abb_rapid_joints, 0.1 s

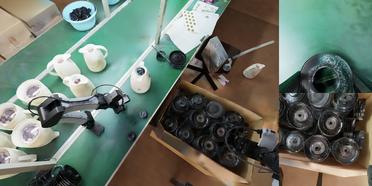R joints -1 79 93 -76 -5 -11, 305 -392 280, 47 7 -88, 19 -98 2, 98. L joints -27 68 25 -22 0 -1, 219 286 23, 38 -20 -90, -45 -89 0, 58. Camera -5 2 959, 36 22 -90, 53 -85 0
T_ROB_R: MoveAbsJ [-1.2,78.5,92.6,-76.1,-4.7,-11.2], vmax, fine, tool0;
T_ROB_R: g_MoveTo 98.2;
T_ROB_L: MoveAbsJ [-27.4,68.2,25.3,-21.8,-0.1,-0.6], vmax, fine, tool0;
T_ROB_L: g_MoveTo 58.0;

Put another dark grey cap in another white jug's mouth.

T_ROB_R: MoveAbsJ [8.2,81.3,89.1,-70.3,-3.9,-8.9], vmax, fine, tool0;
T_ROB_R: g_MoveTo 69.2;
T_ROB_L: MoveAbsJ [-26.3,62.7,28.5,-24.4,1.1,0.4], vmax, fine, tool0;
T_ROB_L: g_MoveTo 18.1;
